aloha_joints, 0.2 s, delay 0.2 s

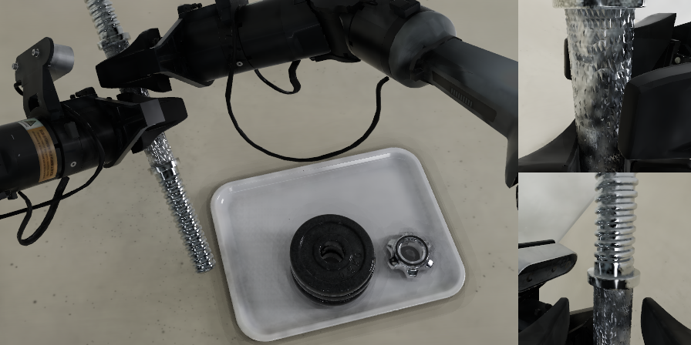R joints 30 123 -97 80 50 -55, 407 112 209, 11 91 -41, 64 -38 -67, 50. L joints -11 101 -46 69 -42 -94, 384 82 165, 52 -74 -43, -29 -63 72, 21. Camera 9 15 707, 48 -4 -87, -7 -100 0
[-0.193, 1.760, -0.805, 1.206, -0.727, -1.641, 0.21, 0.515, 2.152, -1.699, 1.394, 0.868, -0.952, 0.51]

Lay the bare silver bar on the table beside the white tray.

[-0.193, 1.760, -0.805, 1.206, -0.727, -1.641, 0.00, 0.524, 2.163, -1.705, 1.396, 0.841, -0.940, 0.47]
